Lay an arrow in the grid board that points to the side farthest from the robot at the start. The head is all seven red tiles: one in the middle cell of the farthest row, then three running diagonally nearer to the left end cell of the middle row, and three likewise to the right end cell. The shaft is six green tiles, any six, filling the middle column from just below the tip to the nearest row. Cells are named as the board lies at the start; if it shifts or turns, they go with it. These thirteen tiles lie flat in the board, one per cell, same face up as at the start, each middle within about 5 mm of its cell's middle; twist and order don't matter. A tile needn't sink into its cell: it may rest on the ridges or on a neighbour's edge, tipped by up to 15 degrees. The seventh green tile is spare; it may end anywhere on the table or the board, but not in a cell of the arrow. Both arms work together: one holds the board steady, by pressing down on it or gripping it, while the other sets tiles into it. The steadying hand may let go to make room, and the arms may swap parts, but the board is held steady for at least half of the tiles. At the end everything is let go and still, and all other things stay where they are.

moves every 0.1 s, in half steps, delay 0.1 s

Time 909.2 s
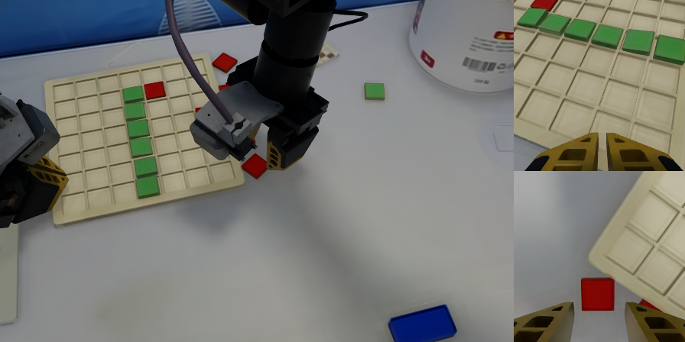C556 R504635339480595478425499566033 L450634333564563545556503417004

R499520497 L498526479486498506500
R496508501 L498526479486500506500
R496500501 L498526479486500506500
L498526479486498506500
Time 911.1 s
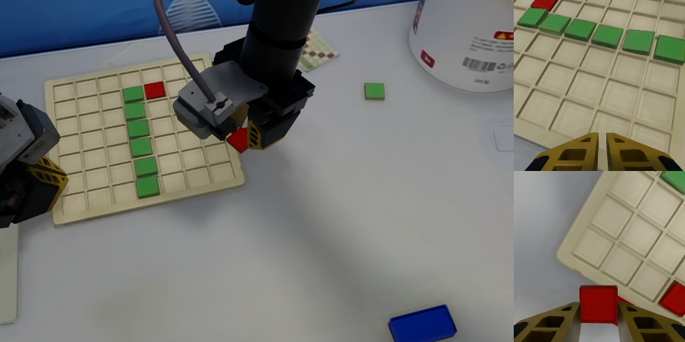C556 R498629346474595484430493571023 L450634333564563545556503417004

R412490586487582500490 L498526479486498506500
R427510573482580497490 L498526479486500506500
R450518552487562496490 L499526477484498505500
R467518538491548495490 L498526479486498506500
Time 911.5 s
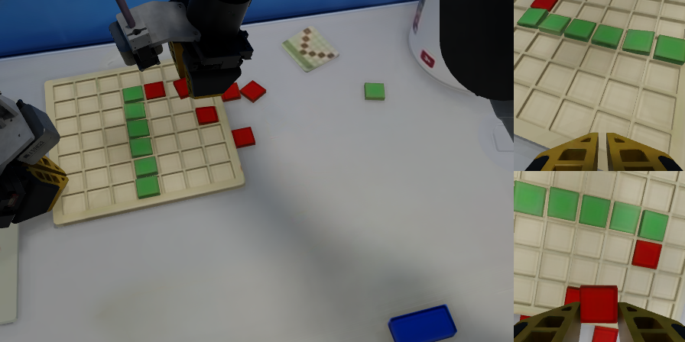C556 R483627360468594493460493591023 L450634333564563545556503417004

R491528514490530493490 L498526479486498506500
R504538499490516491490 L498526479486498506500
R508528496494508494490 L499526477484498505500
R507514498497504497490 L499526477484500505500
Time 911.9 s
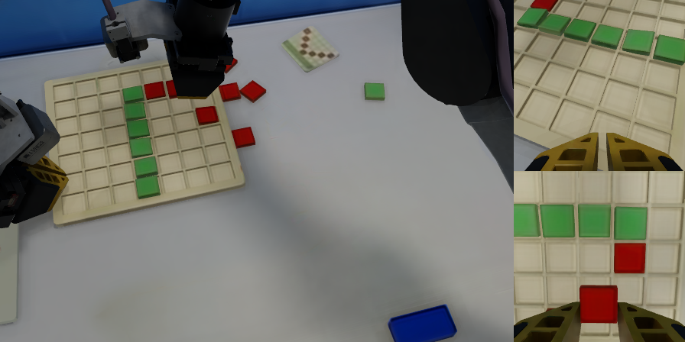C556 R481630362470595492474499596023 L450634333564563545556503417004

R504506499 L498526479486498506500
R505506497 L498526479486498506500
R504506499 L498526479484498505500
R505506497 L498526479486498506500
R505506497 L498526479486498506500
R505506497 L498526479486498506500
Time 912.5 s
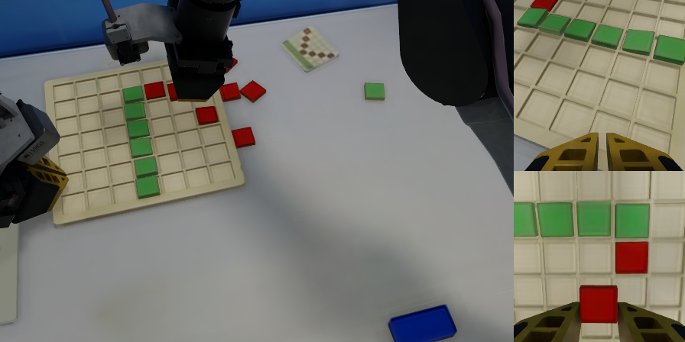C556 R481632362471595492475501597023 L450634333564563545556503417004

L499526477484498505500
L499526477484498505500
L498526479486500506500
R499496502 L498526479486500506500
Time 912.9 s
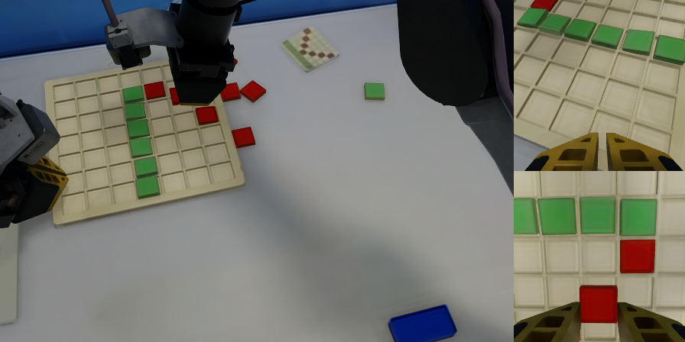C556 R482633361471595491475502597023 L450634333564563545556503417004

R499496502 L498526479486498506500
R499496502 L498526479486498506500
R499496502 L498526479484498505500
R499496502 L498526479484498505500
R499496502 L498526479486498506500
R499496502 L498526479486498506500
R499496502 L498526479486498506500
R499496502 L499526477486500506500
R499496502 L499526477484500505500
R499496502 L498526479486498506500
R499496502 L498526479486498506500
R499496502 L498526479484498505500
R499496502 L498526479486498506500
R497502501500500500504 L498526479486500506500
R496506499 L498526479486498506500
R496506499 L498526479486498506500
R496506499 L498526479484498505500
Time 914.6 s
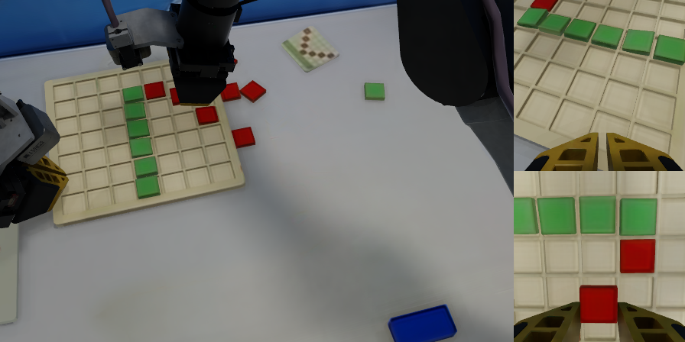C556 R482633361471595491475502597023 L450634333564563545556503417004

R499506497 L499526477484498505500
R499508497 L498526479486498506500
R499508497 L498526479486498506500
R499506497 L498526479486500506500
R499508497 L498526479486500506500
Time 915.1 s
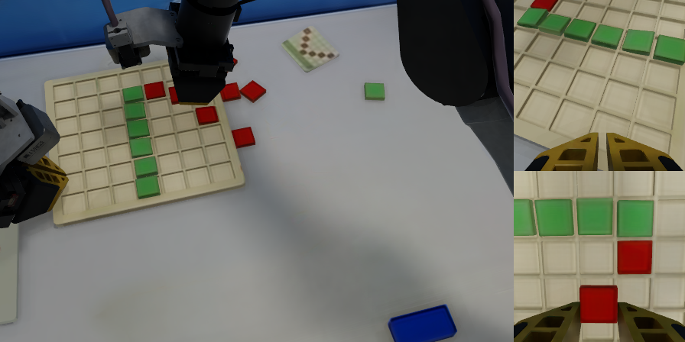C556 R481633362471595492475501597023 L450634333564563545556503417004

R499506497 L498526479486498506500
R499506497 L498526479486498506500
R499506497 L498526479484498505500
R499506497 L498526479484498505500
R499506497 L498526479486498506500
R499506497 L498526479486500506500
R501506498 L498526479486500506500
R501506498 L498526479486498506500
L498526479486498506500
L498526479484498505500
L498526479486498506500
R500502500499500497514 L498526479486498506500
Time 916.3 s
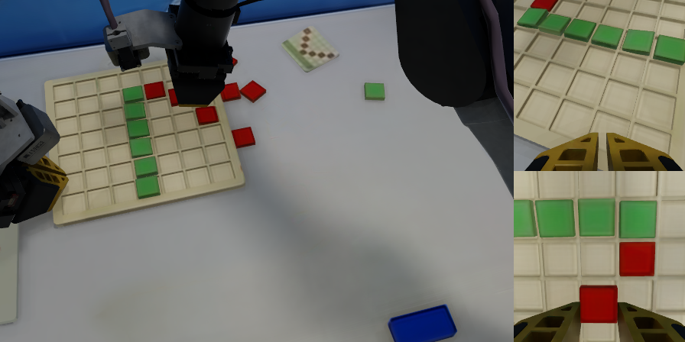C556 R481633362471595491475501597023 L450634333564563545556503417004

R500502500499500497511 L498526479486498506500
R499498502500500500506 L499526477484498505500
R497492503 L499526477484500505500
R499488502 L498526479486500506500
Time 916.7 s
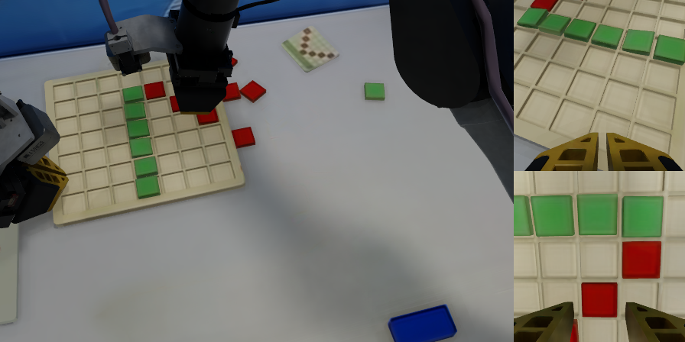C556 R481635361472596491475503597034 L450634333564563545556503417004

R499488502 L498526479486498506500
R494448506508500509500 L498526479486498506500
R490408512514500515500 L498526479484498505500
R496412505514504515507 L498526479486498506500
R502418501514508517507 L498526479486500506500
R527442479508518515500 L489468503507500513500
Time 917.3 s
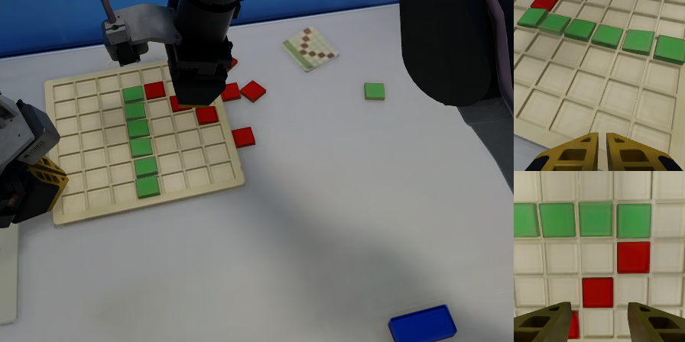C556 R481632362471595492476500597037 L450634333564563545556503417004

R551472457499528510500 L478412529529500522500
R571486441494538506500 L494392544527502527538
R580484437491544508500 L518382556523506528538
R588474433495552511500 L572418558506510527517
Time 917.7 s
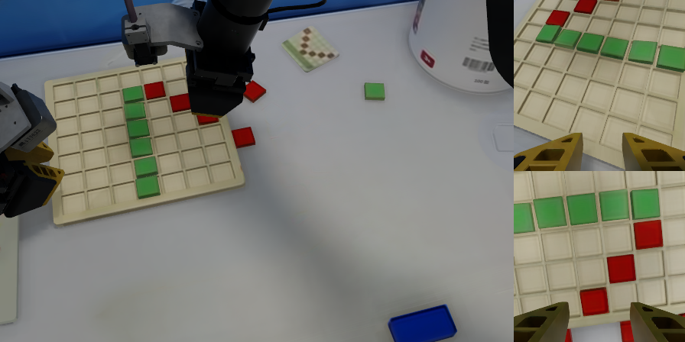C556 R488627355464593499489496599040 L450627335559565548554513417033

R595468431496556513500 L610450557495510530500
R602462427496562513500 L629476555484510531500
R605462426498566514500 L627486557479506533500
R607464425500568515500 L616480564482502536500
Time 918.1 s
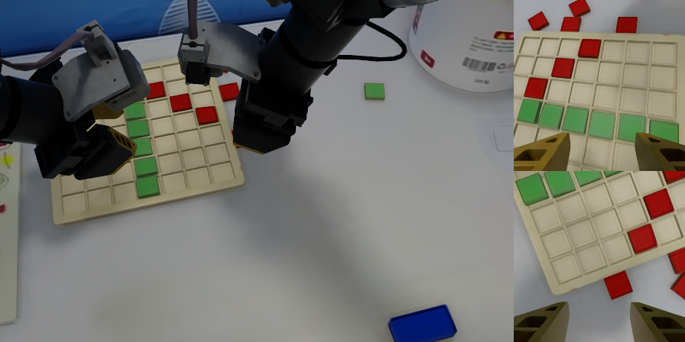C556 R502623342459591508515498599040 L471623342556575536538516409041

R612468424500572515500 L614482563484500539500
R605474426500568513500 L605488554486498538500
R597480430500564513500 L593486552492498537500
R579500447496554505500 L561482546497494529500
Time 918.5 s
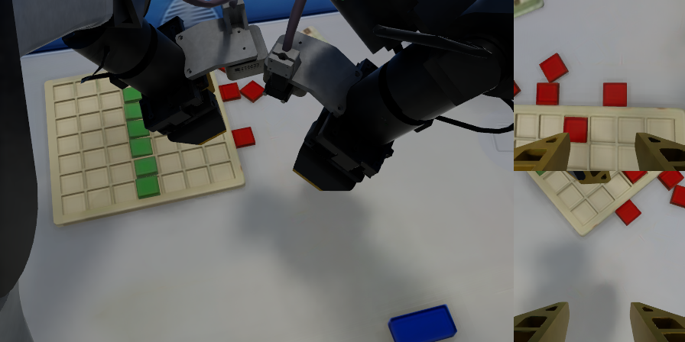C556 R517617330456587522542498591040 L492623349546586523527512404041

R564518463494544498500 L539482542501492523500
R539524483495528494500 L508514513493490517500
R527522494497518495500 L495546490486492512500
R517514499501510498500 L491538489487492508500
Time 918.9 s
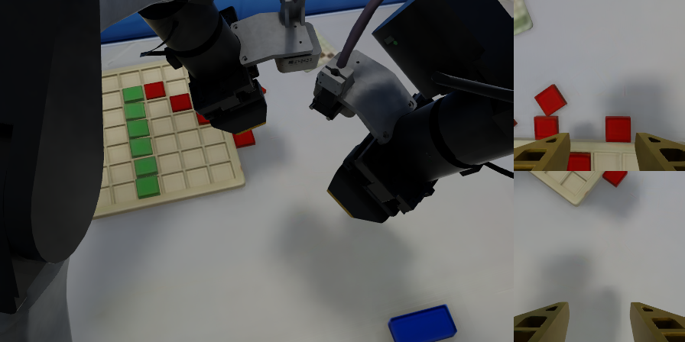C556 R526616322460587529561502579040 L501626352534593517523509403041

R513512498501506498500 L492520491492494506500
R513510498 L497502497497496503500
R511510497 L499496497
R509506499 L499496497
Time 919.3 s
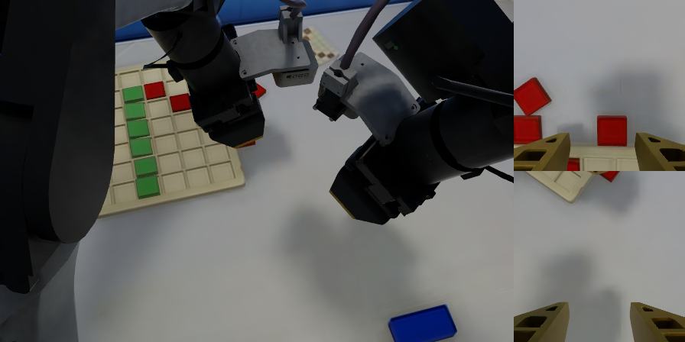C556 R527617322462587530563502577040 L500630351531594513524505403041

R506504500 L498496499
L498496499
L500494500
L502494501
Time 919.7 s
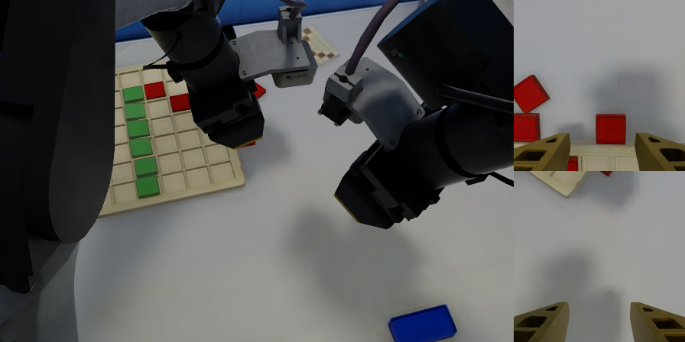C556 R528618322462588530564501577040 L500630350531594513525505403041

L502494501
L502494501
L501494503
L501494503
L499494502
L501494503
L499494502
L501494503
L499494502
L501494503
L501496503
L501496503
L499496502
L499496502
L501496503
L501496503
L503504505498500499500
L505512510492500498500
L504508508496500499500
